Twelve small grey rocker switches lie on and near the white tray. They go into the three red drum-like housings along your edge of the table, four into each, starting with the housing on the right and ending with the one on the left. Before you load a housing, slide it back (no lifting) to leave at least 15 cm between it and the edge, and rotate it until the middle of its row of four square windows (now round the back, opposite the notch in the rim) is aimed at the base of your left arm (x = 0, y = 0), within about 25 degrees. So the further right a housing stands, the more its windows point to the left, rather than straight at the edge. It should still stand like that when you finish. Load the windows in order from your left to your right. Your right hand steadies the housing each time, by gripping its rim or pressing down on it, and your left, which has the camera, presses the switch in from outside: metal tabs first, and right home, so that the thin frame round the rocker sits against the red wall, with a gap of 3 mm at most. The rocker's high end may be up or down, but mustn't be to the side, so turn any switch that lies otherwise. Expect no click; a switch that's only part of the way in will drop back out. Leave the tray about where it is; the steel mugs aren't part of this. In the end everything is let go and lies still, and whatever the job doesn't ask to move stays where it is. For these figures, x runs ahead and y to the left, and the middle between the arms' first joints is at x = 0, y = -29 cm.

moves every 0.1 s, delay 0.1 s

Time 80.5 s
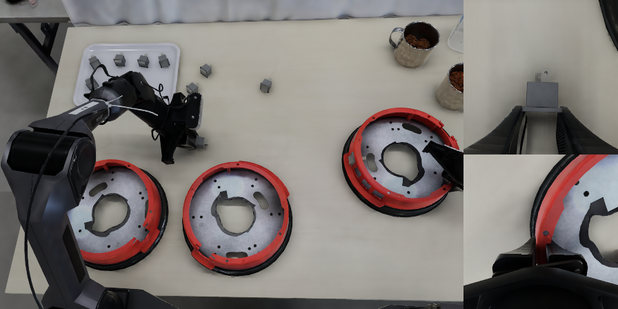C567 R597700313501600497426503567009 L466705345539592496490499400024

R498506502 L541480498500496504500
R499506502 L543483495500495504500
R499505502 L543485494501495503500
R498505502 L542486494501494502500
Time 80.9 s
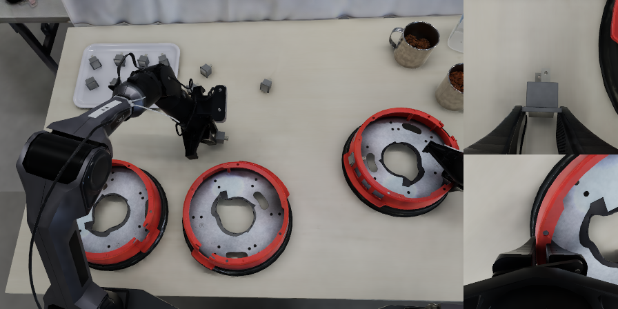C567 R597700313501600497426503567009 L480701344536593496495498400024

R498506502 L542487494502494502500
R499506502 L543488494503494501500
R498505502 L542490493503494501500
R498505502 L542490491502494500500
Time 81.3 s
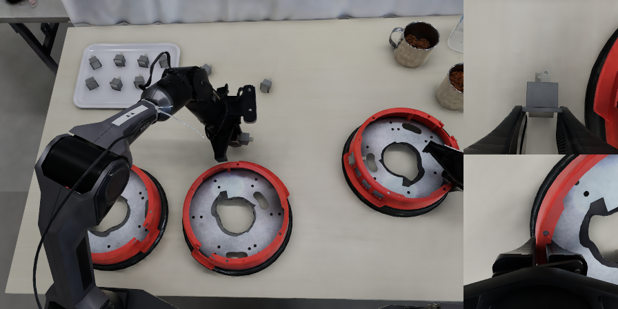C567 R597700313501600497426503567009 L494698341534594499500498400024

R499506502 L542491489502494500500
R499506502 L541491488502494499500
R498505502 L541491487503494499500
R499505502 L541491486503495498500
